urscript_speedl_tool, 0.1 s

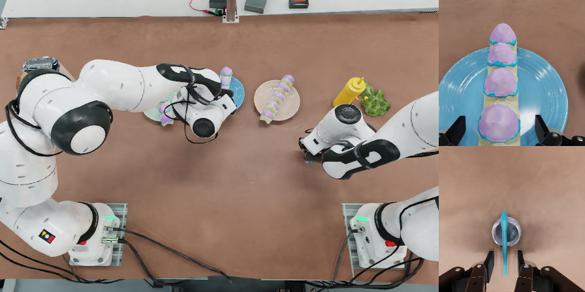R 351 1028 324, 1 100 0, -98 1 18, 34. L -18 1010 536, 13 74 66, 98 0 -20, 88. Camera 1046, -2 95 32, 100 2 0

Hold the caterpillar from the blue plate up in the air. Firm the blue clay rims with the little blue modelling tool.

speedl(in_tool([0.000, 0.000, 0.000, 0.00, 0.00, 0.00]), a=5) # right
rq_move(156) # right
speedl(in_tool([0.000, 0.000, 0.000, 0.00, 0.00, 0.00]), a=5) # left
rq_move(2) # left
